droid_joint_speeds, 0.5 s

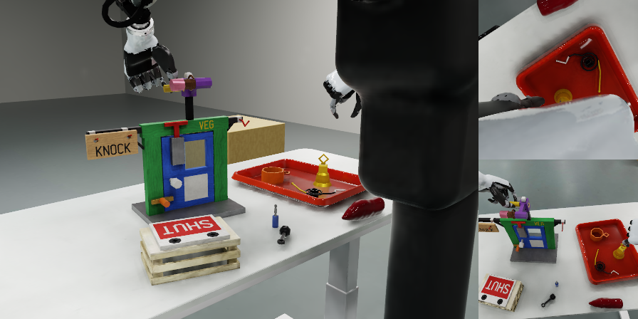R joints 87 -73 -20 108 -125 0 18, 348 -262 214, 0 0 -100, 49 87 0, 34, tips -29 103 192, -36 166 215, -42 112 160, -63 117 152, -84 123 145. L joints -92 30 3 -54 43 -36 14, 519 140 294, -30 -59 -75, 95 -14 -27, 14, tips 23 124 188, 24 175 198, 32 129 148, 54 134 141, 75 138 136. Camera -334 658 391, 74 -62 -25, -64 -77 0

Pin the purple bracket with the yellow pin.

[0.00, 0.00, 0.00, 0.00, 0.00, 0.00, 0.00, 0.58, 0.000, 0.000, 0.000, 0.000, 0.000, 0.000, 0.000, 0.000, 0.000, 0.000, 0.000, 0.000, 0.000, 0.000, 0.000, -0.03, -0.03, 0.00, 0.04, -0.03, -0.04, 0.04, 1.00, 0.000, 0.000, 0.000, 0.000, 0.000, 0.000, 0.000, 0.000, 0.000, 0.000, 0.000, 0.000, 0.000, 0.000, 0.000]
